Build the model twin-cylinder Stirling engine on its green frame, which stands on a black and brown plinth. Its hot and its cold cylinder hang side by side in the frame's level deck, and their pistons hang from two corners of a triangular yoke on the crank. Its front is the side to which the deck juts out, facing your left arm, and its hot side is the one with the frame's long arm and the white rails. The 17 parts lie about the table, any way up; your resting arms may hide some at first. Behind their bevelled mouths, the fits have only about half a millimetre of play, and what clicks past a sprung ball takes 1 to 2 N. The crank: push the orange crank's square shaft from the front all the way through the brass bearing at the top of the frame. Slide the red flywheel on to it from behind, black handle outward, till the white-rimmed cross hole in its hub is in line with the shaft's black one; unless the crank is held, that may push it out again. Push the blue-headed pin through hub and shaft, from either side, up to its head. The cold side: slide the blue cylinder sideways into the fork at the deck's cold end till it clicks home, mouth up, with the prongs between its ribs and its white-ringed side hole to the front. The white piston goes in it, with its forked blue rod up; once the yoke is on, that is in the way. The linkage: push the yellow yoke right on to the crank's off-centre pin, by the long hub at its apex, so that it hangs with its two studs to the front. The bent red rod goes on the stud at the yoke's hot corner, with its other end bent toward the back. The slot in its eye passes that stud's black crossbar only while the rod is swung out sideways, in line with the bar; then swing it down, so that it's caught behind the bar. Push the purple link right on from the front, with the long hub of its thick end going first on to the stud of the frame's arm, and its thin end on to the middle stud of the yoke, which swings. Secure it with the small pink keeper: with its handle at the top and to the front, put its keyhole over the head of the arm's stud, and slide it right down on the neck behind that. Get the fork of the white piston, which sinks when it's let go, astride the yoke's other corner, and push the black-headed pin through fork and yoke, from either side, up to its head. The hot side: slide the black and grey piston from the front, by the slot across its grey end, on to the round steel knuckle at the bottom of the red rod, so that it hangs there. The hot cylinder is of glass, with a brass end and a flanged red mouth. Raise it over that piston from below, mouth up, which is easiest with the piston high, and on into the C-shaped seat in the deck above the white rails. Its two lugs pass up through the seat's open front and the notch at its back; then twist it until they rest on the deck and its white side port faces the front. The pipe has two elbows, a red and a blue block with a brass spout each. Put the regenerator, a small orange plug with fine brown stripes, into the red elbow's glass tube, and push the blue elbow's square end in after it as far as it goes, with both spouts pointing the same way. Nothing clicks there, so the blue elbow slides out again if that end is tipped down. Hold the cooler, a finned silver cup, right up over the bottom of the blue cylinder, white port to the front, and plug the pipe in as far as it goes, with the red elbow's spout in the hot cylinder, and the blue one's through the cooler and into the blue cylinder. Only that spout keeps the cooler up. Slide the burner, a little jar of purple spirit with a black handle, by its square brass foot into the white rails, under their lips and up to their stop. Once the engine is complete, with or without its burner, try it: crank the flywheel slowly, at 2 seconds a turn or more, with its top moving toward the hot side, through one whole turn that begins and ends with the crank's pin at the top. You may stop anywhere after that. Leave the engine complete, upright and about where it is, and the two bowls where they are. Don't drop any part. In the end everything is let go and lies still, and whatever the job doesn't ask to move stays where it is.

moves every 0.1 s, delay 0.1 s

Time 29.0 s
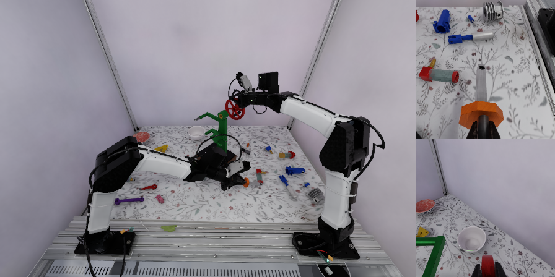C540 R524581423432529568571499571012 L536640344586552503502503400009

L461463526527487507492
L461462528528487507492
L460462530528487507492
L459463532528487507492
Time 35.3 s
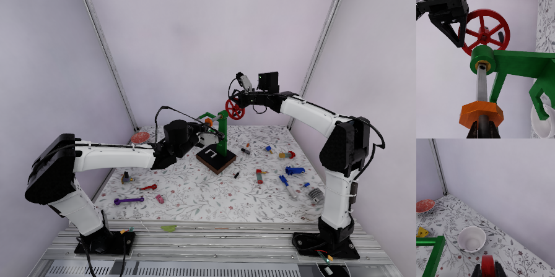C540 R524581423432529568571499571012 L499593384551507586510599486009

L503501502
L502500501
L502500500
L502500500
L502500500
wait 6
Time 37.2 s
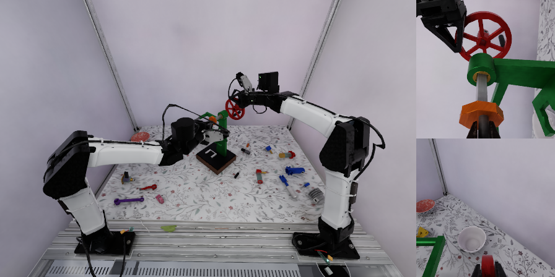C540 R524581423432529568571499571012 L503593388550507586510599487009

L512500510
L513500510
L508500506
L507500505
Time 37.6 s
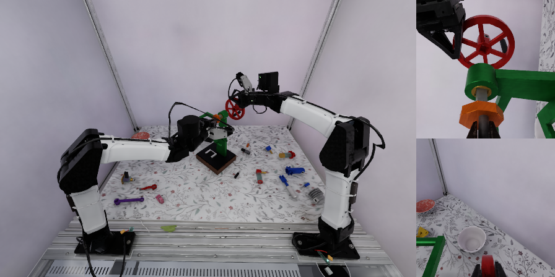C540 R524581423432529568571499571012 L508593393550506586511599487009

L506500504
L508499505
L505500503
L504500502
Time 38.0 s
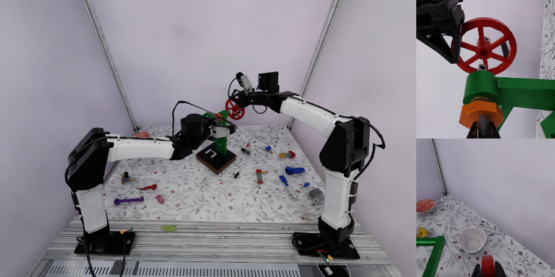C540 R524581423432529568571499571012 L510593395550506586511599487009

L504500502
L506500504
L507500504
L504500502
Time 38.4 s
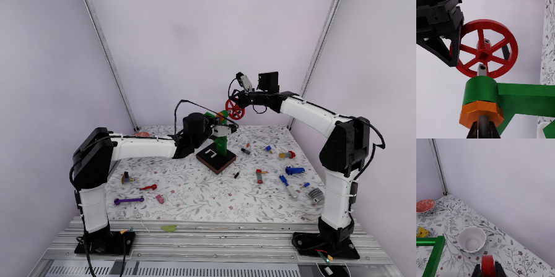C540 R524581423432529568571499571012 L511593396550506586511599487009

L504500501
L503500501
L503500501
L503500501
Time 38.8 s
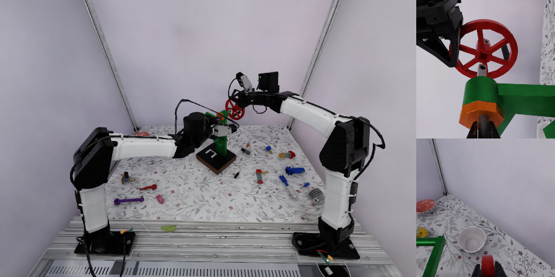C540 R524581423432529568571499571012 L512593396550507586510599487009

L503500501
L503500501
L503500501
L503500501
L503500501
L503500501
L503500501
L503500501
L503500501
R499499496502499503490 L503500501502502502492
R497498494504499504490 L503500501503501503492
R497498491505499506490 L503500501504501504492
R496492489507499507490 L502500501505501504492
R495483488509499508490 L502500502506501504492
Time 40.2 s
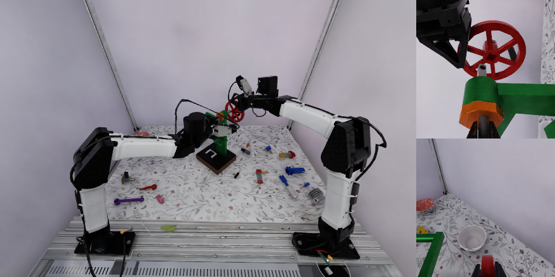C540 R524585423432528568571500571012 L512593396550507586508599488009

R495478488510499509490 L502500502506501504492
R496478491508499507490 L502500502509501506492
R499481494506499505490 L501500502511501509492
R500485496504500503490 L501500501514501511492
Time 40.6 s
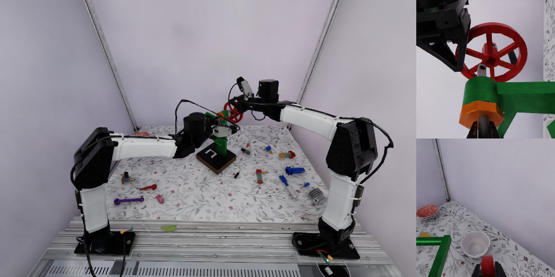C540 R523583420431521569570499571012 L512593397549506587504600491009

R500489496503499503490 L501501501515501512492
R500491496502499502490 L501501500513501509492
R500491496 L501501500509501506492
R500493496 L501500500506501503492
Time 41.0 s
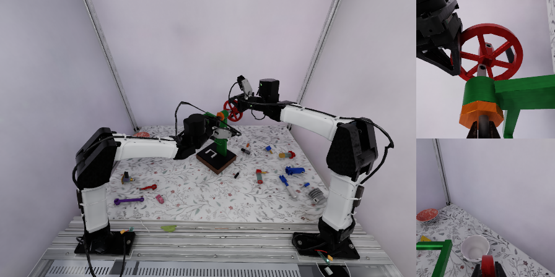C540 R523581421430518569570499571012 L512593397549503587494600500009

R500495496 L500501500505501501492
R499498497 L500501500504501500492
R499502499 L500501500504501500492
R499503500 L500501500503502500492
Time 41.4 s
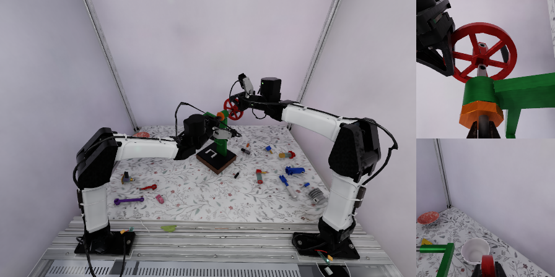C540 R523579420430516569570499571012 L512593397549502587492600502009

R499504500 L500501500503502500492
R499504501 L500501500503502499492
R499504501 L500501500503502499492
R500503501 L500501500503502499492
